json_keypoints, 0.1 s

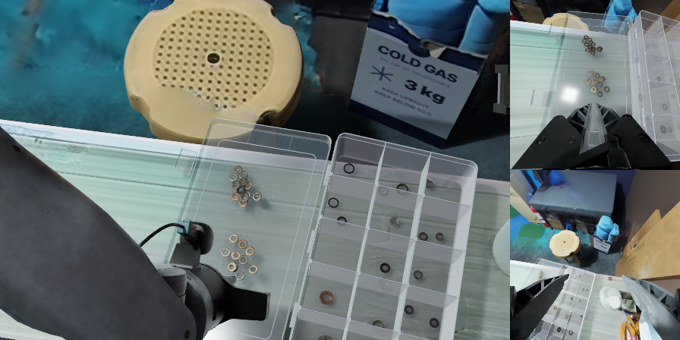R 453 -198 290, 54 7 -84, 15 -99 1, 82. L 303 74 42, 41 -15 -90, -1 -99 16, 6. Camera 95 3 826, 41 6 -91, 15 -99 0
{"right": {"points": [387.6, -207.0, 390.2, 445.4, -147.6, 289.5, 460.5, -248.5, 290.4]}, "left": {"points": [253.6, 91.6, 149.5, 302.6, 60.9, 43.6, 302.9, 86.5, 39.5]}}

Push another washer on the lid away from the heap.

{"left": {"points": [251.9, 91.5, 148.6, 300.5, 61.3, 42.3, 300.8, 86.5, 38.4]}}
